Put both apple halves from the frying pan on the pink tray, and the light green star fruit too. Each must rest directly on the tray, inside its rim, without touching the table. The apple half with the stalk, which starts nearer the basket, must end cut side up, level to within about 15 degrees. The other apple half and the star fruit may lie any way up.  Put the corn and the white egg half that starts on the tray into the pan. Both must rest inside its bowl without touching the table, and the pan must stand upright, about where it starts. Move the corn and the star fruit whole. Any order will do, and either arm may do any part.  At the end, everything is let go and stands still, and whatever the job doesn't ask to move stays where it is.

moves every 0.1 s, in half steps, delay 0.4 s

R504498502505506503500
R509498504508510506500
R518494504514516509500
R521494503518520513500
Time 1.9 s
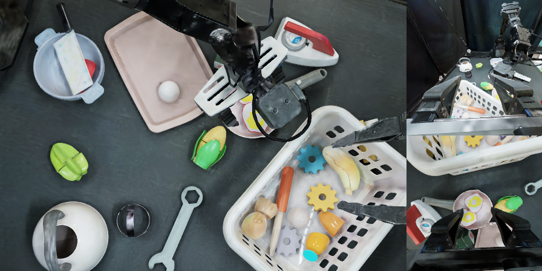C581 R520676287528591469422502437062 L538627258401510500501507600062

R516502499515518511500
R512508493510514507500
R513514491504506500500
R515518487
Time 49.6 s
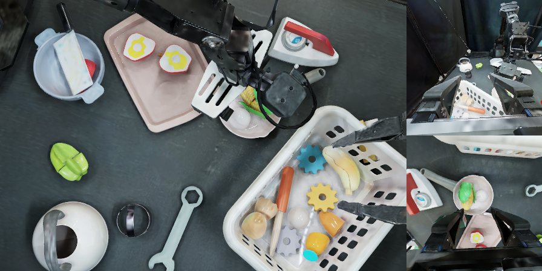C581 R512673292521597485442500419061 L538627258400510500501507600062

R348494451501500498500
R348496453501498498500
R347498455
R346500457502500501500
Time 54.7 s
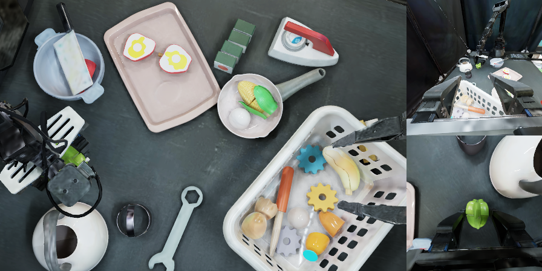C581 R443687266519596482431500428048 L538627258400510500501507600062

R500500500500500500495
R500480500501500498506
R501458498
R521428512498502499500
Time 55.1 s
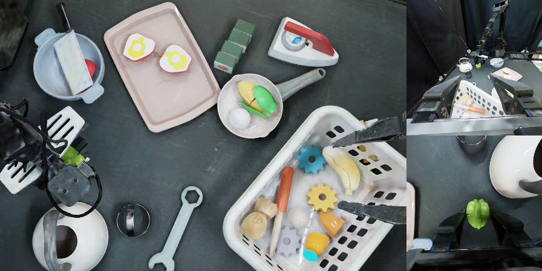C581 R443687266519596482431500428046 L538627258400510500501507600062

R540408523498506499500
R579422553498512499500
R605444573498518499500
R624462585497520501500
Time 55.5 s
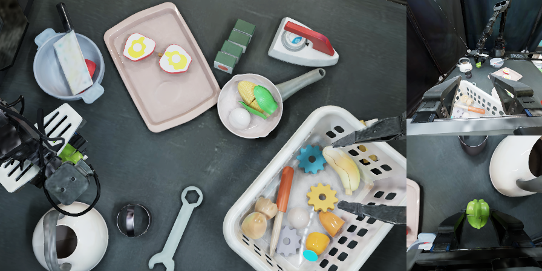C581 R443683267519597482430501428046 L538627258400510500501507600062

R625470587497520501500
R615492580497520501500
R603508573497520501500
R579542553497512501500
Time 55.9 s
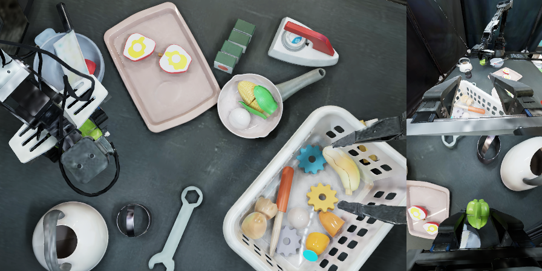C581 R456671277518597481422502438046 L538627258400510500501507600062

R558566536
R534568516
R520560505
R507548499
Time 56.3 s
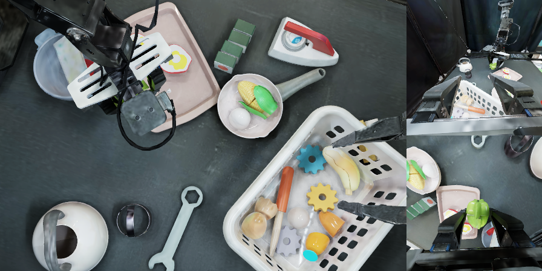C581 R476671292515597479414502449046 L538627258400510500501507600062

R497540501
R495526502
R495514502
R495506502
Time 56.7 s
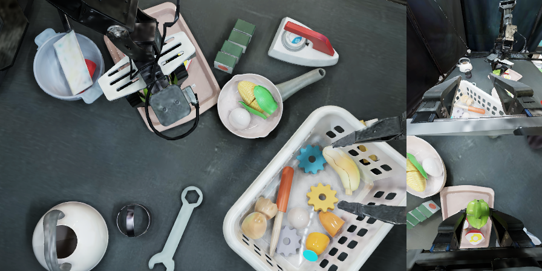C581 R482681295515596478413502451046 L538627258400510500501507600062

R492506503
R495506502
R492508503
R496506500
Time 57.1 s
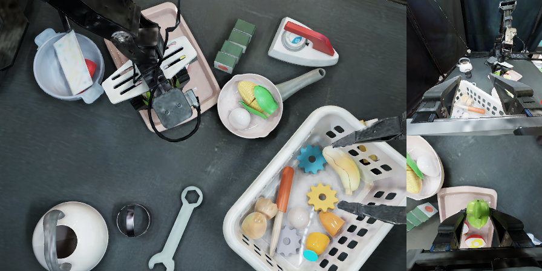C581 R483685295515596478413502450046 L538627258400510500501507600062

hold
hold
hold
hold
R500500500500500500517
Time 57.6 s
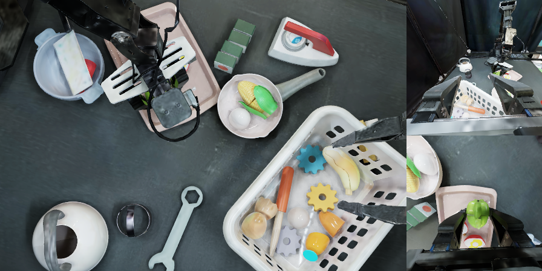C581 R482685296515596478413502450046 L538627258400510500501507600062

R499500502500500500517
R500500500500500500511
R500500500
hold
hold
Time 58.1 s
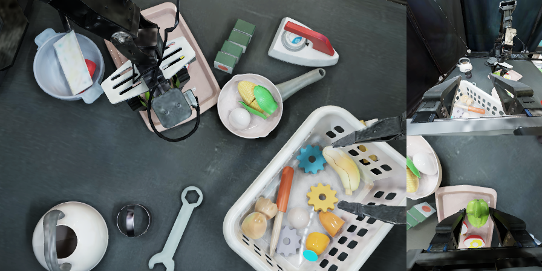C581 R482686296514596478413501450056 L538627258400510500501507600062

R500482500
R500464500
R499428502
R499398502
R494388504
R483390508
